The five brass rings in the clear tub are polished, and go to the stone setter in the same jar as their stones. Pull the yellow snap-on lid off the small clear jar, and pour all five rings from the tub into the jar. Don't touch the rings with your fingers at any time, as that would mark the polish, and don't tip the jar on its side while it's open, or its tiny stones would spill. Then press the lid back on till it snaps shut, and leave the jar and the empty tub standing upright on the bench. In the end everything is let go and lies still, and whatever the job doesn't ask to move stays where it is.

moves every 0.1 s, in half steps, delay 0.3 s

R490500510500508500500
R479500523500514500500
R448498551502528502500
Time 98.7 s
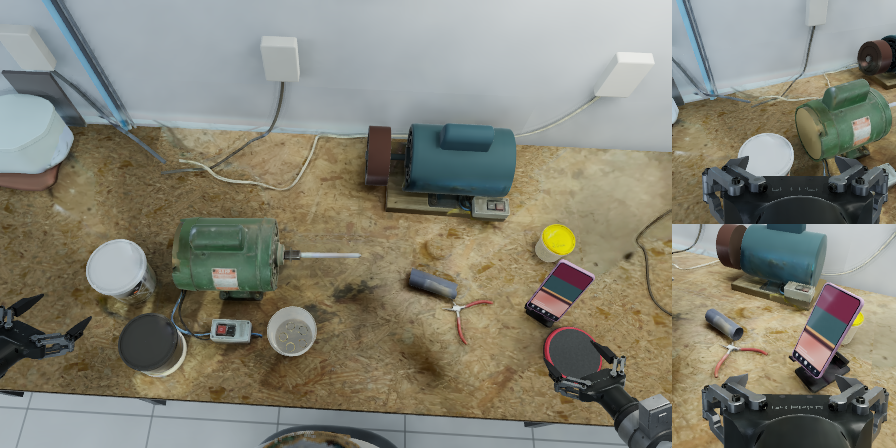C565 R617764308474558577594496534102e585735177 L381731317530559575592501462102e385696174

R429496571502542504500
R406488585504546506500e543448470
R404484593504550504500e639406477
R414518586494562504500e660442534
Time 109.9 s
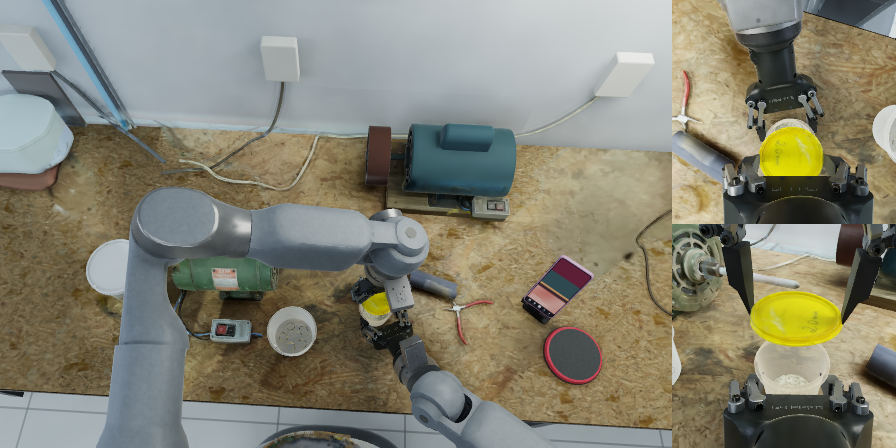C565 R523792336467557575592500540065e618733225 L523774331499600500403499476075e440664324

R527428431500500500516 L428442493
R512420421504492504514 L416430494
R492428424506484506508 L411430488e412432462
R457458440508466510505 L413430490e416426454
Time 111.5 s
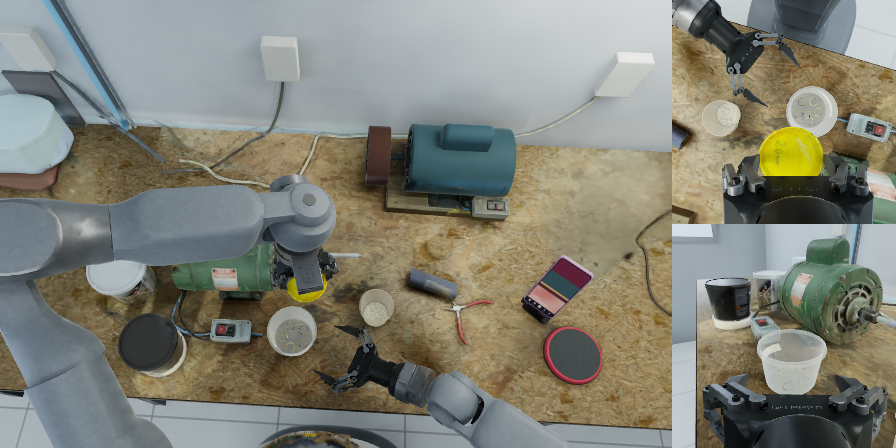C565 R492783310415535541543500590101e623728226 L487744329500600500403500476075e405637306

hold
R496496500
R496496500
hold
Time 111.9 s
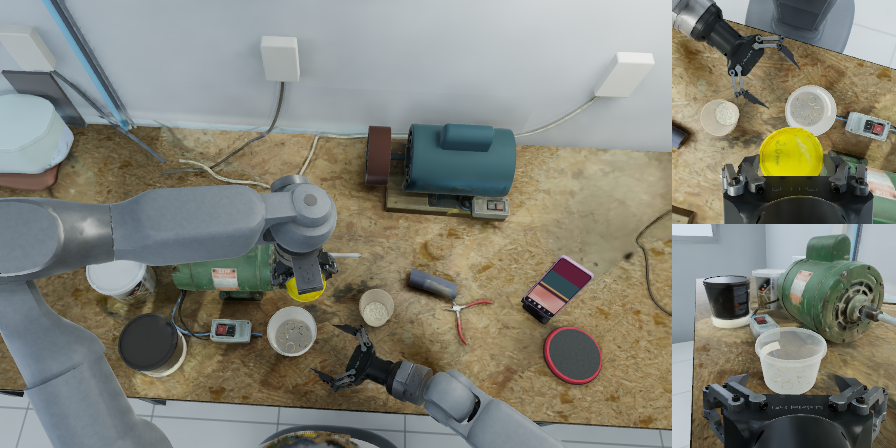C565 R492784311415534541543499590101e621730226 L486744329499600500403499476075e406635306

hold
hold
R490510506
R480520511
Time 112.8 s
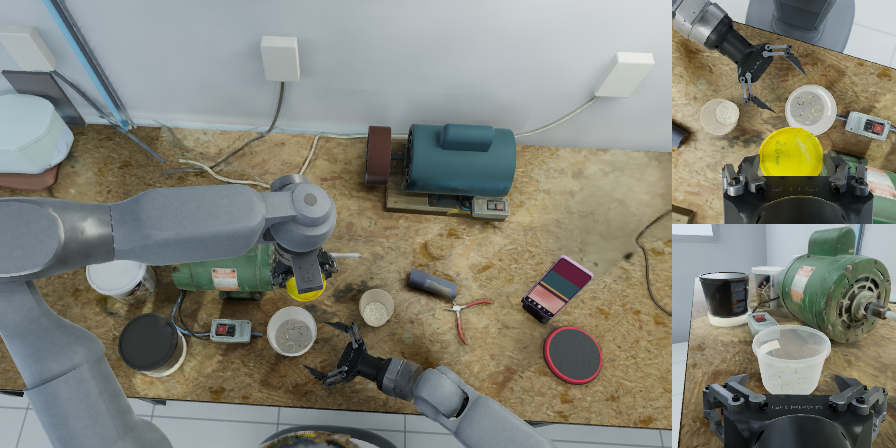C565 R484789315415534540543499590101e614738229 L486744329499600500403499476075e406635305

R463518518e460532510
R475512513e470522503
R486508509
R496508504498502498494
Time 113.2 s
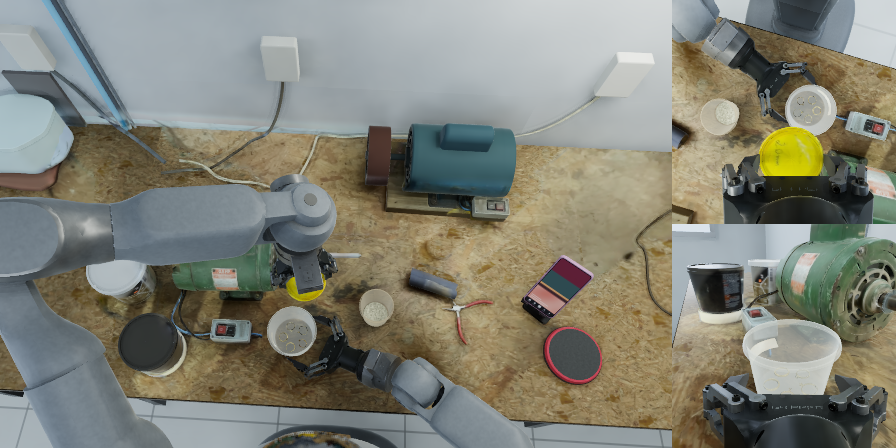C565 R476794319415534540543499590101e607745232 L486744329499600500403499476075e406635305

R498504502500502498494
R498498500500500500488
R498498498500500502488
R500500500500500500488
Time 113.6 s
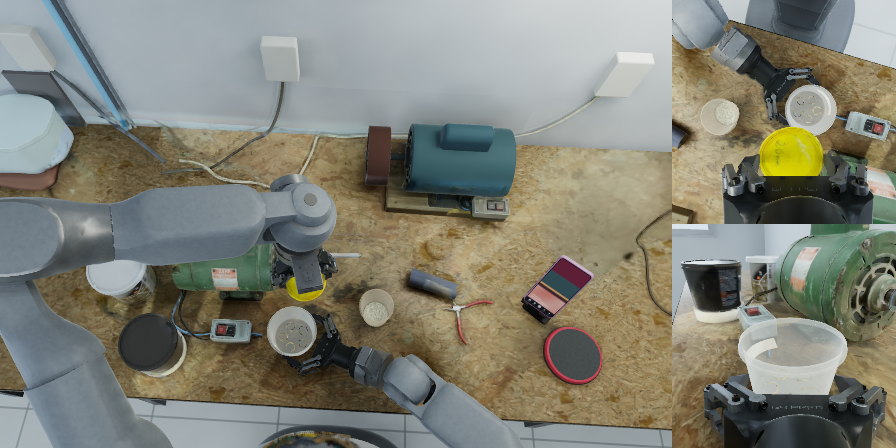C565 R474796321415534541543499590098e603748233 L486744329499600500403499476075e406635305

R500502500500500500488
R500500500500500500494
R500500500500500500494
R500500500500500500494
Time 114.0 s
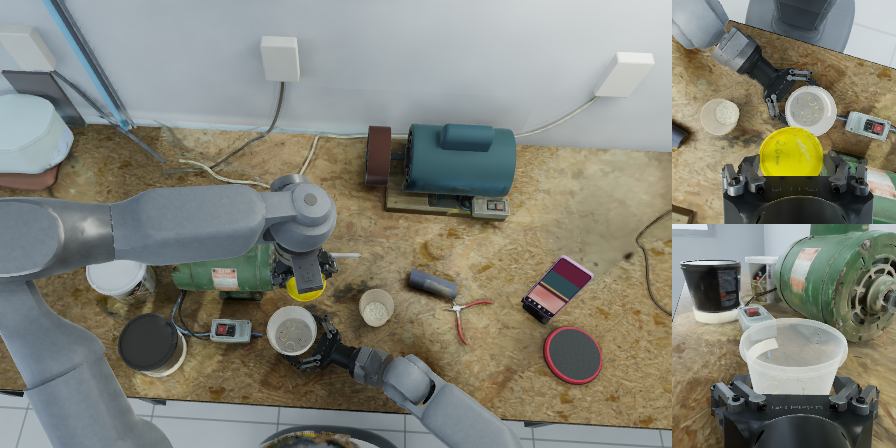C565 R474795321415534541543499590091e603748233 L486744329499600500403499476075e406635305

R500500500500500500504
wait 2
R502486502500498498500
R504472504502498496500
R510438510508496494500
R517414513510494490500
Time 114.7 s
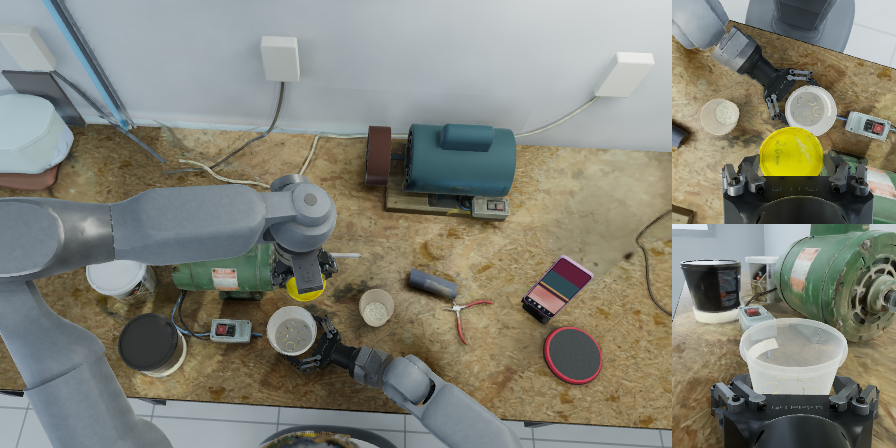C565 R474795320415535541543499590091e604748233 L486744329499600500403499476075e406635305

R535410524517492485500
R547418530521490481500e539464520
R572442541525488473500e545456522
R586450550529486471500
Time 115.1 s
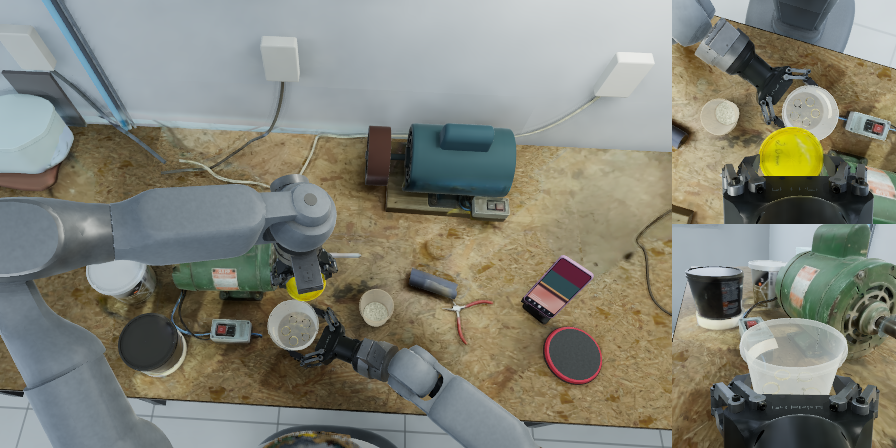C565 R476784322417539539540493591091e608744236 L486744329499600500403499476075e406635305

R599460555531486469500
R597460555531486469500
R595468556533486468500
R593476556533486468500
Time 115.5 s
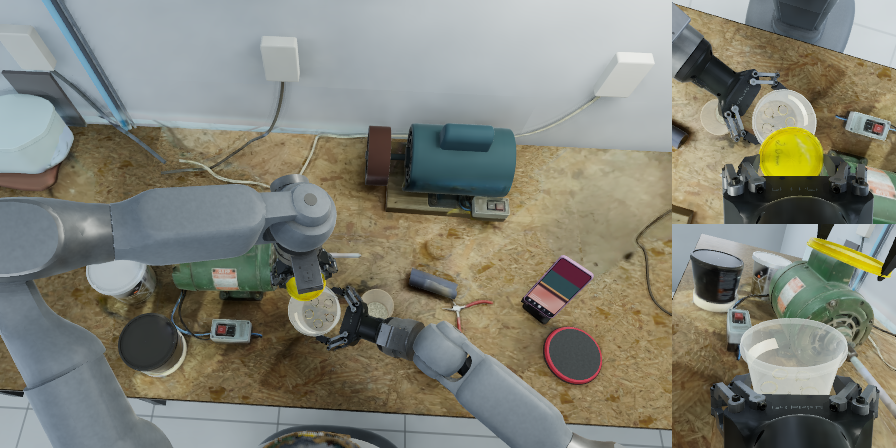C565 R491773329421548539527470591091e618734241 L486744329499600500403499476075e406635305

R591490556533486470500e524462499
R591498558535486470500e518470491
R589508556533488472500
R589512554533488472500
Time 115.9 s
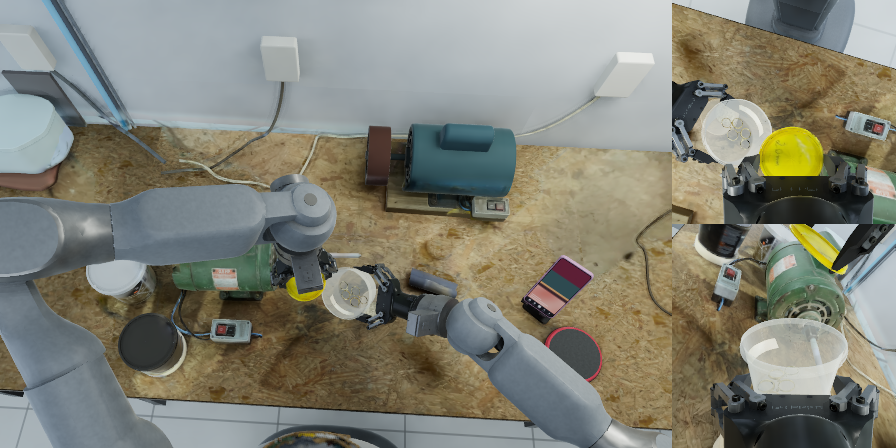C565 R509767340428555543507445583091e626722244 L486744329499600500403499476075e406635305

R578512548535488472500
R564514539537488472500
R527512513535488476500
R498510492531490479500
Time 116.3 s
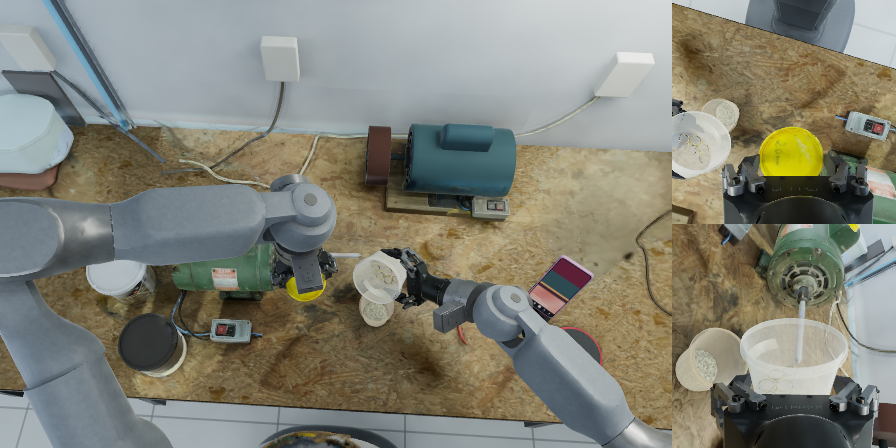C565 R528769352436557551483424563091e630716242 L486744329499600500403499476075e406635305

R483508481519492487500
R487504487512496493500
R500504496506498496500
R500502496
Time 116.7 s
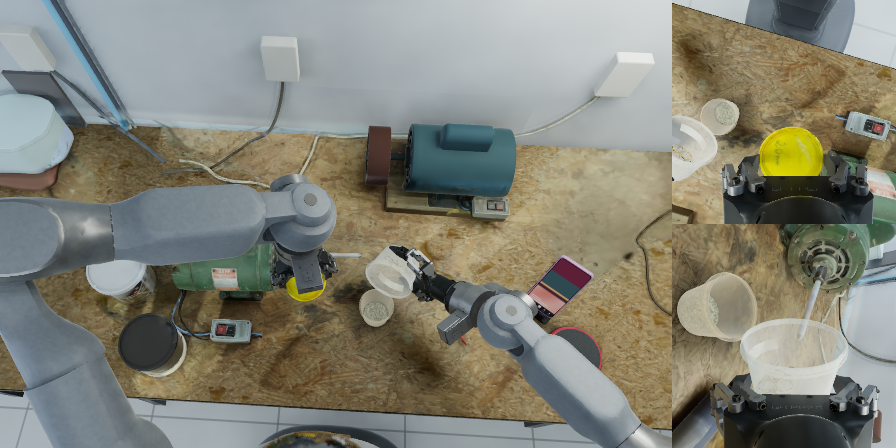C565 R531771353440554559468416544091e631713240 L486744329499600500403499476075e406635305

Re498506494
Re498508494
hold
hold
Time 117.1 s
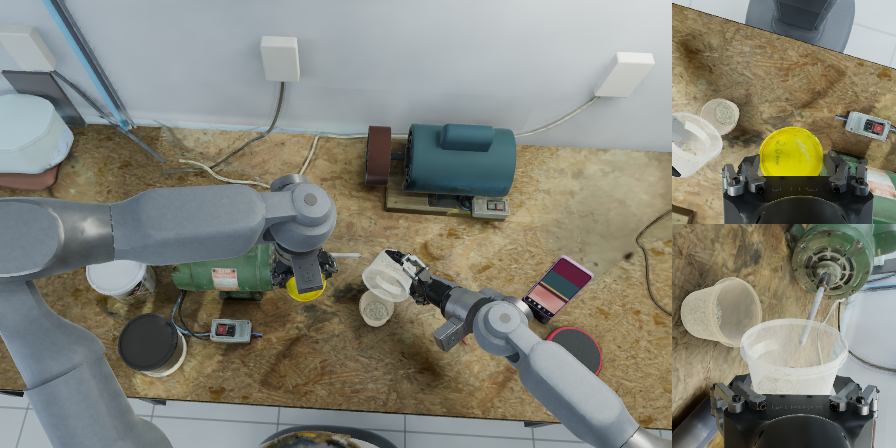C565 R530771352440553560465415540091e631714239 L486744329499600500403499476075e406635305

hold
hold
hold
hold
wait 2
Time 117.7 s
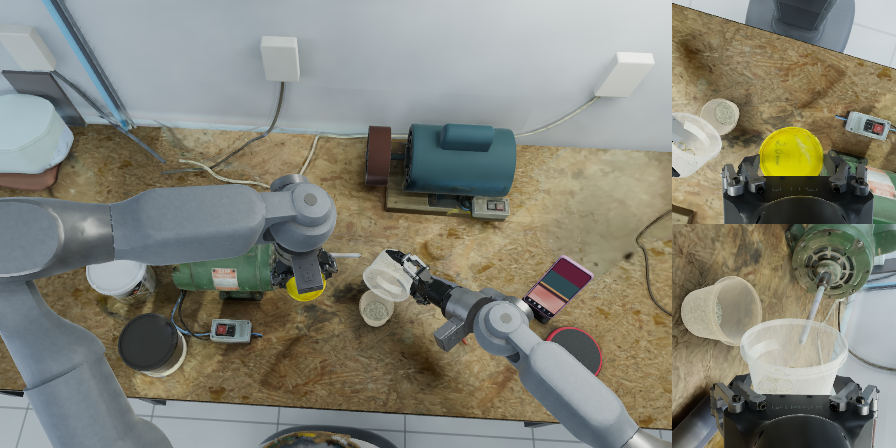C565 R530771352441553560465415540091e631714239 L486744329499600500403499476075e406635305

R498500494506500498500
R496498490510498494500
R489494482516496491500
R489488482521496489500
R489492480518494489500
R489492484516494491500
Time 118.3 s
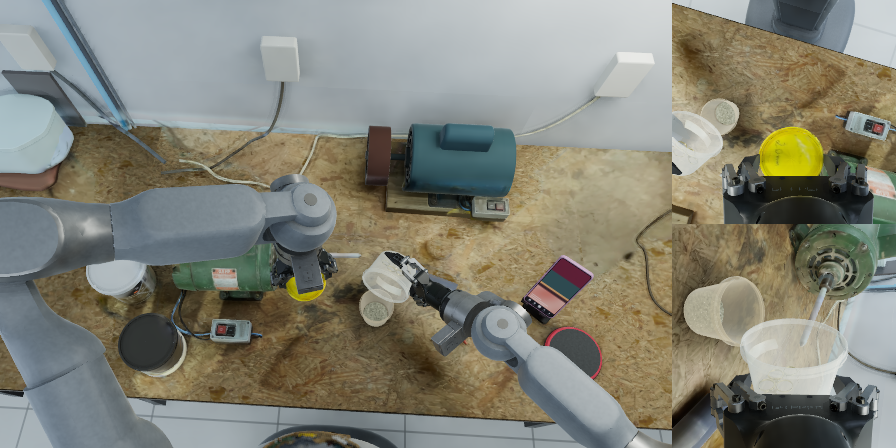C565 R529770351442551563462414535091e631714238 L486744329499600500403499476075e406635305

R494490490518498491500
R493492488518498491500
R493492486518498493500
R495492486518500493500
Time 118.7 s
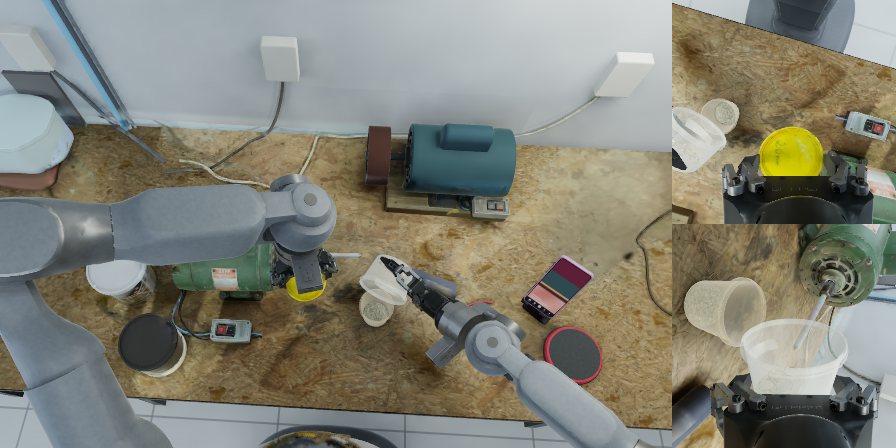C565 R528768349444546569453414519091e632712235 L486744329499600500403499476075e406635305

R493494486516500491500
R493492486516500491500
R493492486518500491500
R491494484518498491500
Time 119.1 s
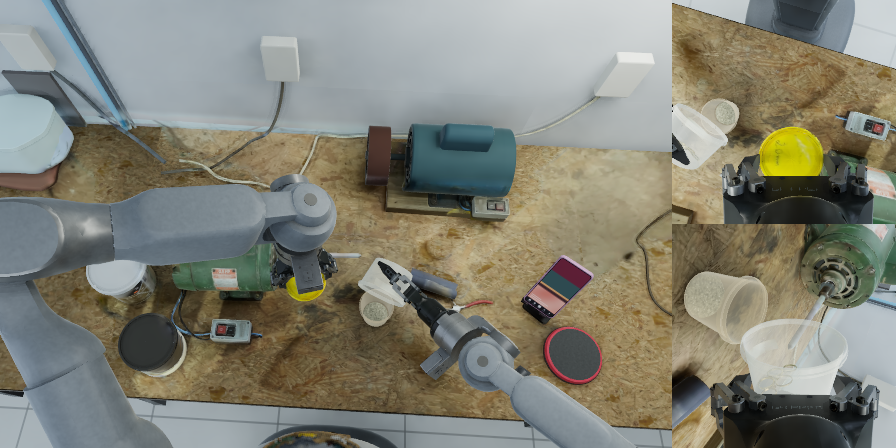C565 R527767347446540574448415508091e632712234 L486744329499600500403499476075e406635305

R491494484516500493500
R491494486516500493500
R491498488512498495500
R496498492506500498500
